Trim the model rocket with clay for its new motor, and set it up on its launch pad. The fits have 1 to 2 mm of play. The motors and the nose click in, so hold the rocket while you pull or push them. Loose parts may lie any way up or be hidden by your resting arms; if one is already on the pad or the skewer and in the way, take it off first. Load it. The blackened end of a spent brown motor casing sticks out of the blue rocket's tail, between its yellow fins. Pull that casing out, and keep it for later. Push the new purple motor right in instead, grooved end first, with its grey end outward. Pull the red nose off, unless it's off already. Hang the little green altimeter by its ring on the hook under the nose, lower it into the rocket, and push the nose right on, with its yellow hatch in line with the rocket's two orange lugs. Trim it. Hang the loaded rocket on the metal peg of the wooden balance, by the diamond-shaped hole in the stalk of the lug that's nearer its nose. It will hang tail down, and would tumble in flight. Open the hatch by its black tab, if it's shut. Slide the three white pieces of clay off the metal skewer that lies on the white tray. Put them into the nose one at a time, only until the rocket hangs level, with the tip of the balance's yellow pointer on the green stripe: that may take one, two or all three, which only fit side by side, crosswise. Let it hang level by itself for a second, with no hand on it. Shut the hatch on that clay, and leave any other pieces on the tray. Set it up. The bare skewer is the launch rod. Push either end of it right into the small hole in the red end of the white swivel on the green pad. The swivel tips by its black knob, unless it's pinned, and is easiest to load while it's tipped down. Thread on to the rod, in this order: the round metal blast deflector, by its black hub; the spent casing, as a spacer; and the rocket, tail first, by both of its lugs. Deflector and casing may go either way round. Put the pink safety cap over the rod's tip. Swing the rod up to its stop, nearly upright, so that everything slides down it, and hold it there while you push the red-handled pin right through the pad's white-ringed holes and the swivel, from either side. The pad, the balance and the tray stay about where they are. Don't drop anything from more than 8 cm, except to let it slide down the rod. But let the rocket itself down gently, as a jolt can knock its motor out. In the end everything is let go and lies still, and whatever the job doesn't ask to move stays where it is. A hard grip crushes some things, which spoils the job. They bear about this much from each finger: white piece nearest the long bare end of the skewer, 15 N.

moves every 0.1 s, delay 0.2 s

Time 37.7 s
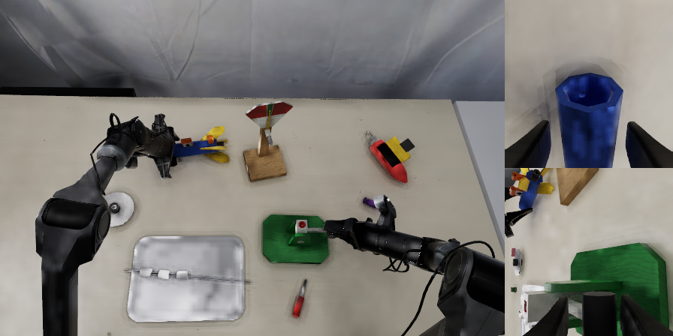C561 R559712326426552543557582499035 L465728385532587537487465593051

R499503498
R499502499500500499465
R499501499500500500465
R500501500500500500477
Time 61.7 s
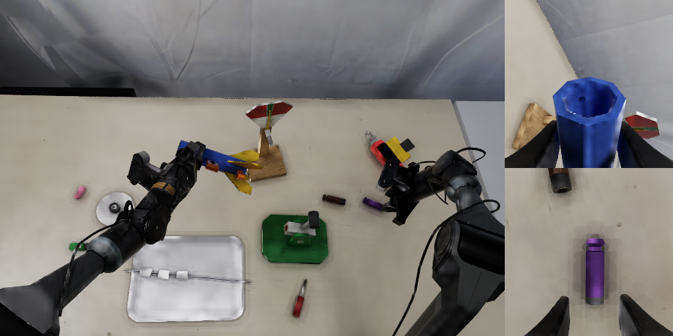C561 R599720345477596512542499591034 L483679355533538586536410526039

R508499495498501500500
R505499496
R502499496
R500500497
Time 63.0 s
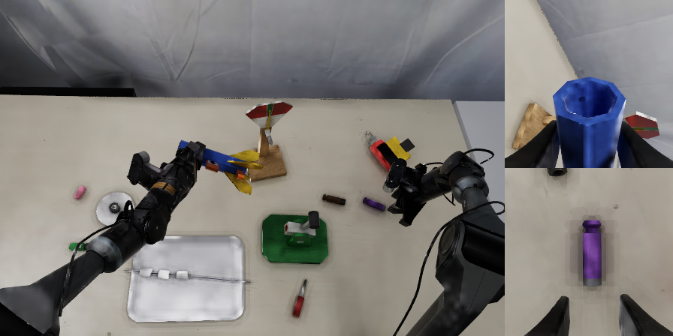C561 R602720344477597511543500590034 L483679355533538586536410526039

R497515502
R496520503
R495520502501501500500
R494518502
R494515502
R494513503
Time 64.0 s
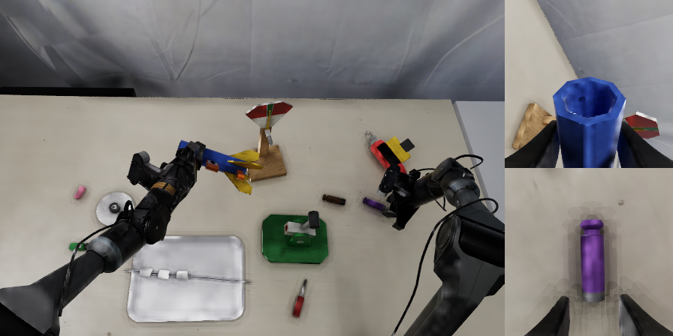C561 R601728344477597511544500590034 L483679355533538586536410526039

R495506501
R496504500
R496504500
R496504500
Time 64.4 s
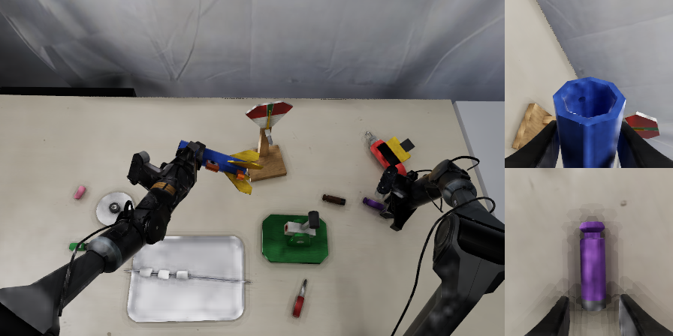C561 R601730345477597511544500590034 L483679355533538586536410526039

R496504501500500500466
R497503501500500500466
R498502500500500500481
R499501500500501500485
R499501500500500500485
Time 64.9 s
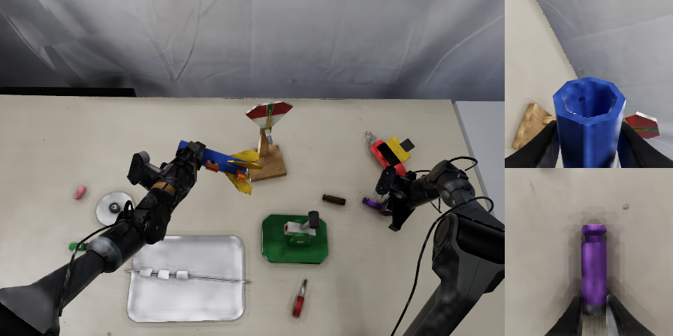C561 R600730345477597511544500590016 L483679355533538586536410526039

R499501500500500500485
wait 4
R498488500
R496474499
R482463500501498502490
R471455500503497504490
R458453499504495505490
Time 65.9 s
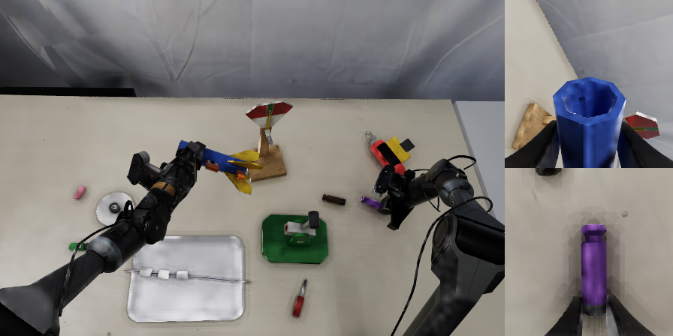C561 R598726345477597512544499590016 L483679355533538586536410526039

R450454499504494507490
R446456498504494508490
R445457498504494508490
R451463497504495507490
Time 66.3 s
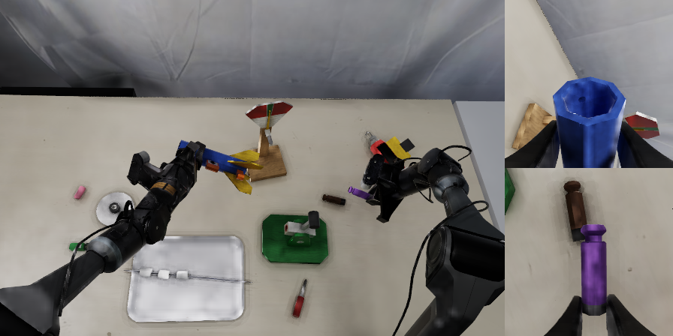C561 R582713346471594515537497593016 L483679355533538586536410526039

R456468497503496506490
R461473497503496506490
R461476498503496506490
R460478498503496506490
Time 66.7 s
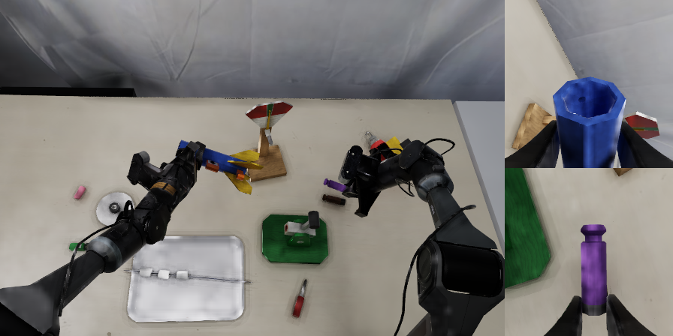C561 R566704346464591518532494595016 L483679355533538586536410526039

R461480498503496506490
R460482499503496506490
R459483500504496506490
R459484501505496506490
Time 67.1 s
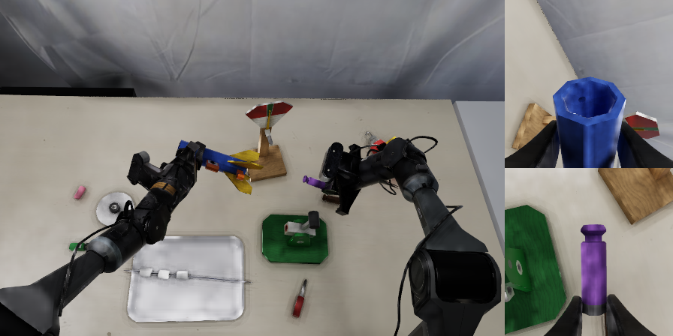C561 R552700345457589517527494596016 L483679355533538586536410526039

R459484502505496505490
R462485503505497505490
R467485503505498505490
R474485505505498504490
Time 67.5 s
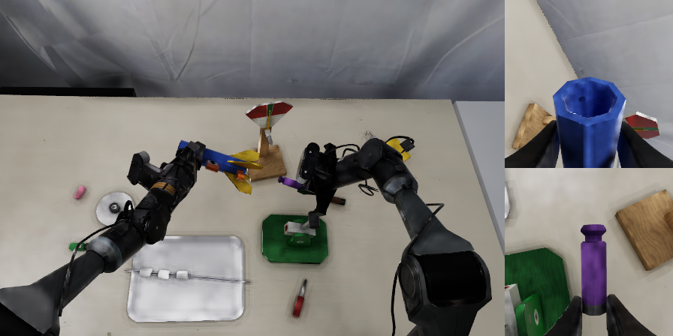C561 R538699344451586517521493597016 L483679355533538586536410526039

R485487505504499503490
R489486506503500502490
R489485508503501502490
R489485508503501502490
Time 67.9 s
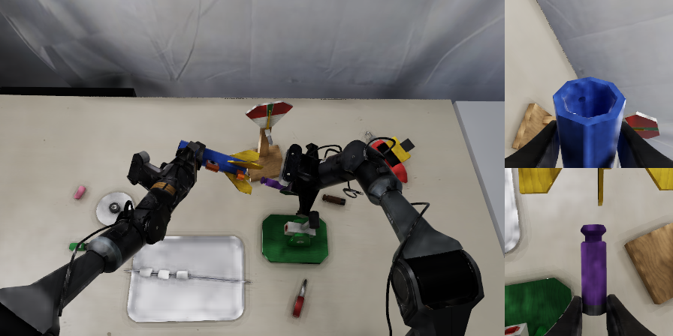C561 R530698343448584517519492598016 L483679355533538586536410526039

R490487508503500501490
R491488507
R492488507
R493488507
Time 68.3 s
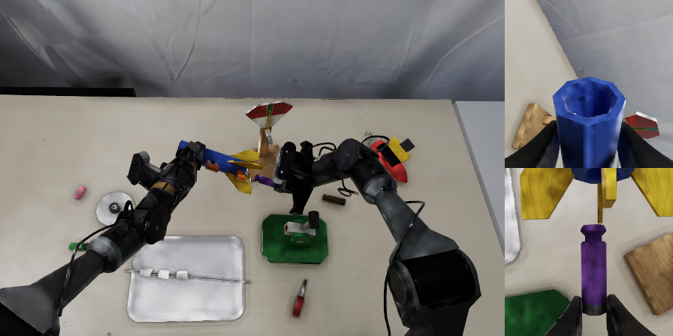C561 R526696344447583517519492598016 L483679355533538586536410526039

R494488507
R497489507
R500490507
R502491506
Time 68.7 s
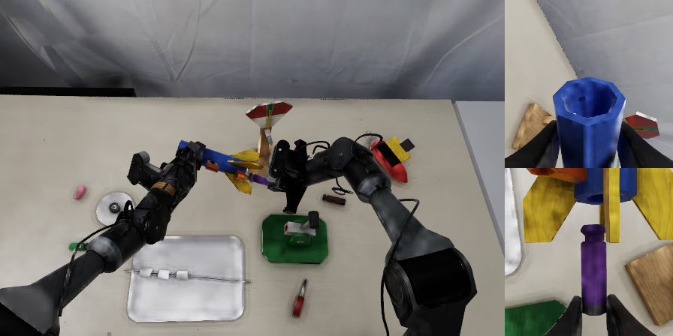C561 R523695344447583517519492598016 L483679355533538586536410526039

R503491506
R503491506
R503491506
R502493505
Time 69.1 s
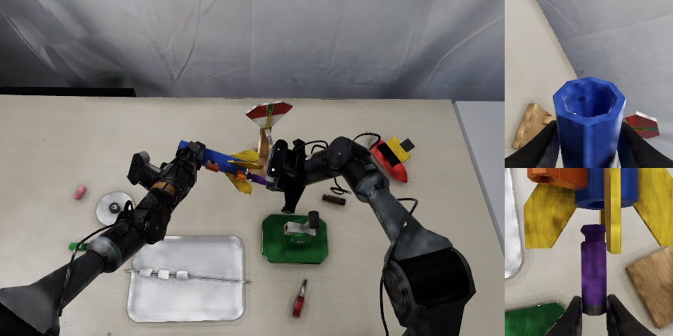C561 R523695345447583518519491598016 L483679355533538586536410526039

R502495503
R502497501
R502499499
hold
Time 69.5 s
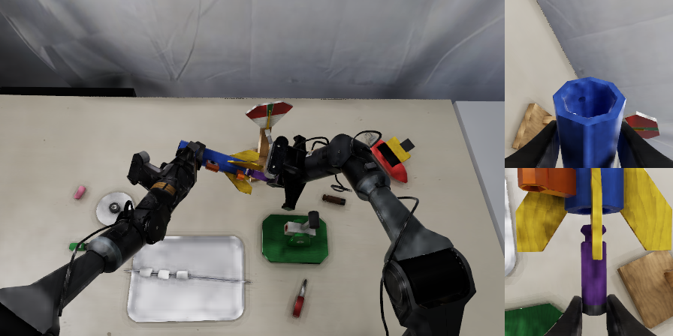C561 R523693346447583520520489597016 L483679355533538586536410526039

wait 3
R498499499501500501490
R496498498
R496499498
R496501498
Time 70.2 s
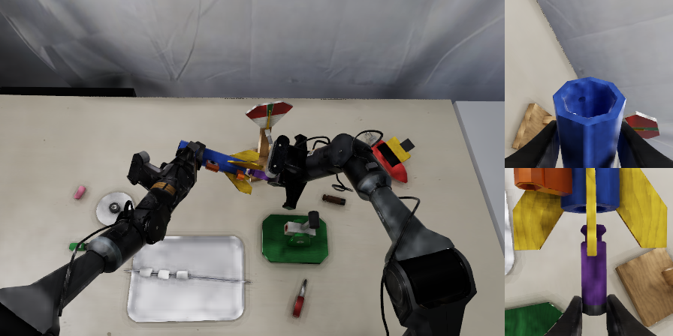C561 R524693346447583520520489597016 L483679355533538586536410526039

R494501498
R491500499
R489499500
R489498500
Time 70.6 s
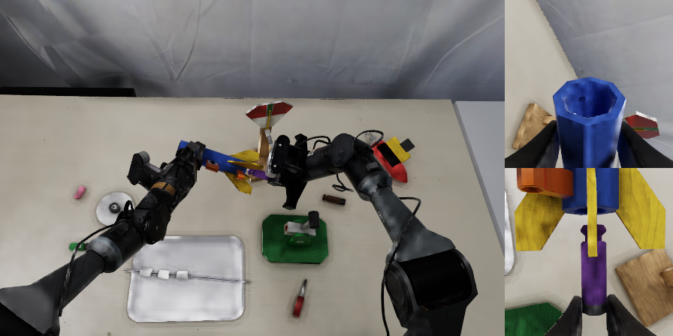C561 R523692346447582520520489597016 L483679355533538586536410526039

R489497502
R490498503
R489498503
R489498503
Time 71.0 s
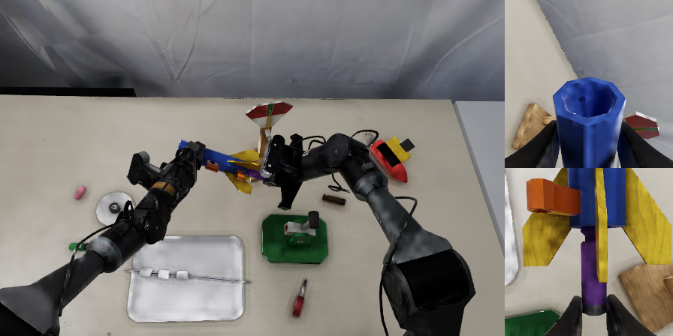C561 R521691346447582520520489597016 L483679355533538587536410526039

R490499502
R492499501
R494499500
R494499500
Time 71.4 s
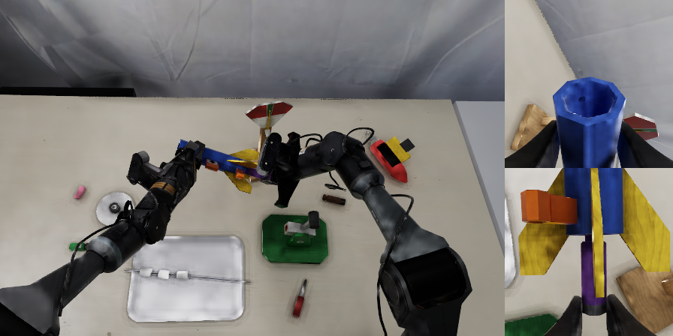C561 R519691347447583520521489597016 L483679355533537587535410525039

R495500500
R495500500
R497500500
R498500500
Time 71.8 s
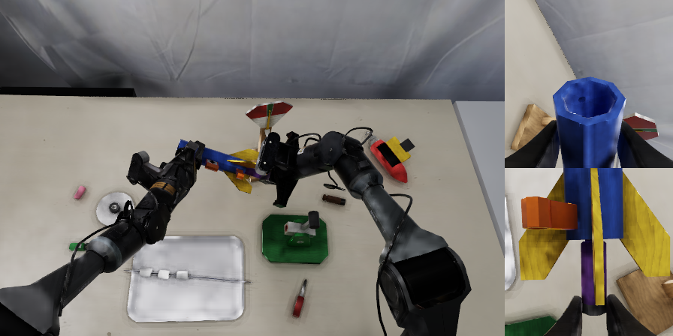C561 R519691347447582520520489597016 L483679355533538587535410526039

hold
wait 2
R495498501
R490496502
R488495502499499501490
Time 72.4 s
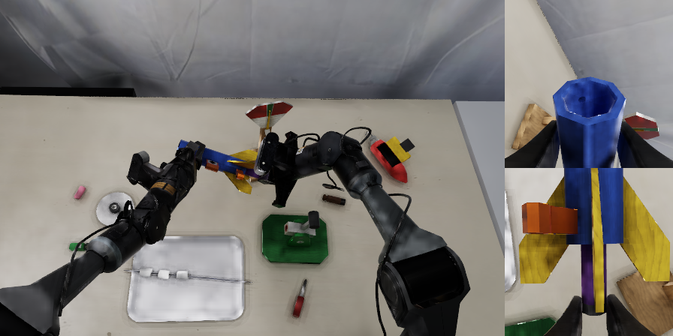C561 R518691347447582520520489597016 L483679355533538587536410526039

R490495503
R493496501 L501501499
R494497500 L502502498499501500490
R495496501500501501490 L504503497
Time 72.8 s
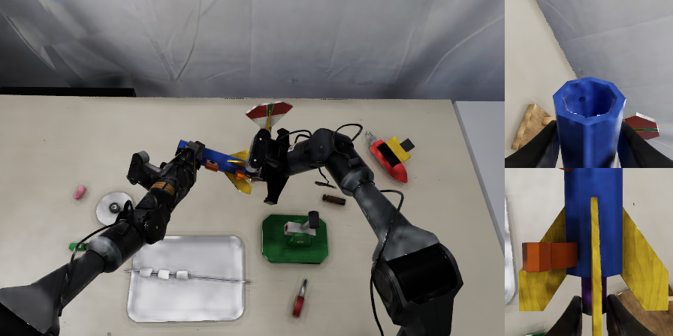C561 R514689348446582520519489598016 L483679355533538587536410526039

R493495501 L505504496498502501490
R492494501 L505504496
R490493501 L505504496
R492493501 L506504496
